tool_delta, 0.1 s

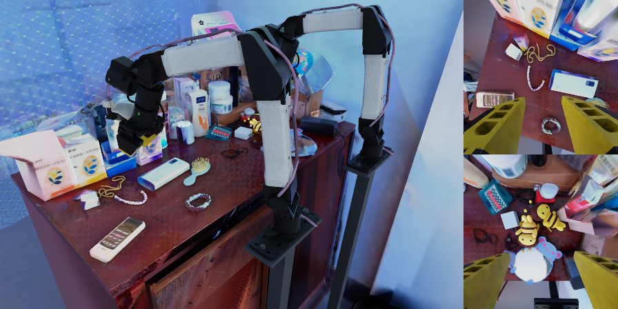R 157 401 1158, -20 96 17, 68 2 73, 94. L -243 410 748, -35 93 15, 40 0 92, 52. Camera 564, 0 50 87, 100 0 0

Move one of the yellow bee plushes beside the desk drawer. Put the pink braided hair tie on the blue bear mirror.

R498482526498497502500 L504479533505501492490
